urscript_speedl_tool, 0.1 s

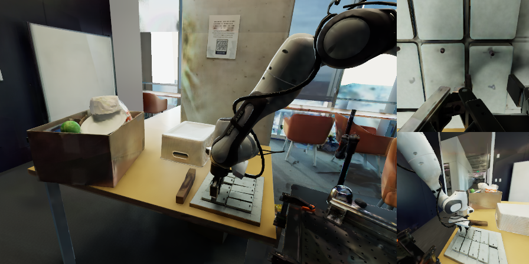R 98 520 693, -5 100 2, -35 0 -94, 48. Camera 559, 2 32 95, 100 -5 0

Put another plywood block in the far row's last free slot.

speedl(in_tool([0.000, 0.000, 0.000, 0.00, 0.00, 0.00]), a=5)
rq_move(215)
